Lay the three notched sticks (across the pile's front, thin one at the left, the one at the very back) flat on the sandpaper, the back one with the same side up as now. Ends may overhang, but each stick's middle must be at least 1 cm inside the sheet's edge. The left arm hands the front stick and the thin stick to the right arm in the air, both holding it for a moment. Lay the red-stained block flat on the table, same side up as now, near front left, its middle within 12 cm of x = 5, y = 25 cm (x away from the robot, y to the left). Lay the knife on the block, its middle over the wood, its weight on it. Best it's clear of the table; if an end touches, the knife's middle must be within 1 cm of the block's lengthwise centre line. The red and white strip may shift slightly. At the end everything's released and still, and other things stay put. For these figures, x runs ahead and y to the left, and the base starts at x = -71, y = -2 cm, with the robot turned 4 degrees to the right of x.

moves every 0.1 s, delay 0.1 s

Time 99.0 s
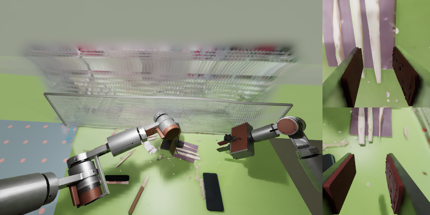C545 R573675351446582520534500594030e648642267 L523694358528596507467517407029e436624303 E500545

hold
hold
hold
L496498500e495501501
L488492499498500498500e483504503
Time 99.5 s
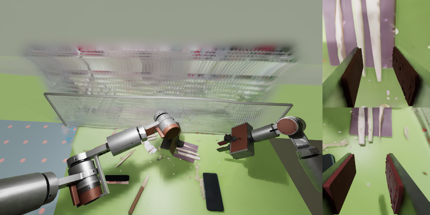C545 R573675351446582520534500594030e648642267 L522693358528596507467517407029e433624304 E500545

L477486499497499495500e469508504
L468481497497499495500e457511504
L460477492498500495500e450510504
L458474488498501495500e447509502
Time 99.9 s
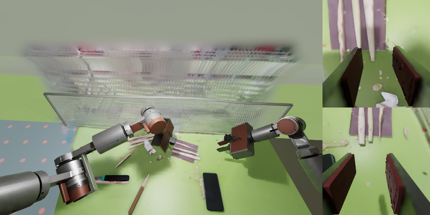C545 R574675351446582520534500594030e648642267 L510684356535593504468516407029e419627305 E500545

L460476486498502496500e452505501
L469479487499502497500e462502500
L480487491e477501499
L492495497e491501499
